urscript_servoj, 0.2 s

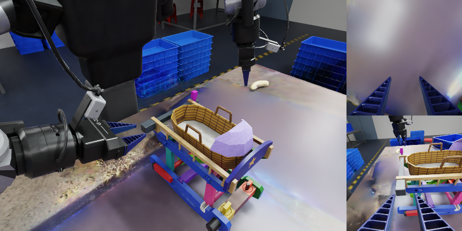R joints -57 -75 68 -80 11 -68 -19, 369 -141 214, -3 97 -24, 100 2 -4, 41. L joints -78 98 -75 -121 85 72 4, 344 358 174, 20 15 -97, 62 -78 0, 55. Camera 720 -321 550, -61 51 -60, 64 77 0
servoj([-0.9958, -1.3168, 1.1897, -1.3970, 0.1902, -1.1885, -0.3279]) # right
rq_move(155) # right
servoj([-1.3588, 1.7166, -1.3105, -2.1151, 1.4769, 1.2551, 0.0653]) # left
rq_move(119) # left

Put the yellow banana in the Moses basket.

servoj([-1.2664, 1.8309, -1.3796, -2.1440, 1.3683, 1.1501, -0.0114]) # left
rq_move(117) # left
